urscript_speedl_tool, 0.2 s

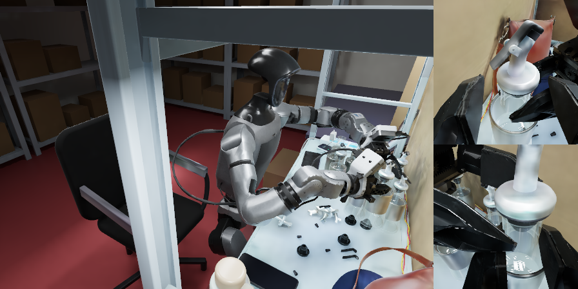R 419 405 554, 94 22 27, 27 1 -96, 25. L 421 375 560, -12 21 -97, -99 -2 11, 56. Camera 610, 0 46 89, 100 0 0

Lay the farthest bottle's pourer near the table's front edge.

speedl(in_tool([0.000, 0.002, 0.000, 0.00, 0.00, 0.00]), a=5) # right
rq_move(255) # right
speedl(in_tool([0.002, -0.002, 0.027, 0.00, 0.00, 0.00]), a=5) # left
rq_move(74) # left
